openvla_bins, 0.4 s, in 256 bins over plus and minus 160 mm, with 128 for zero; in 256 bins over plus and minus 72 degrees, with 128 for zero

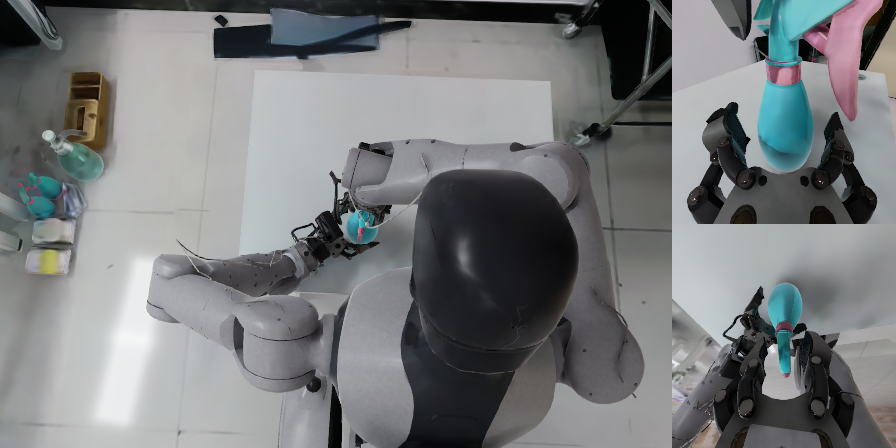R 66 -28 1294, 0 25 97, 97 25 -6, 49. L 70 -5 1384, 85 -51 13, 53 83 -19, 106. Camera 1414, 0 -25 -97

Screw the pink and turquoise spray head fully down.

141 118 86 129 128 128 171 92 148 113 127 128 128 253
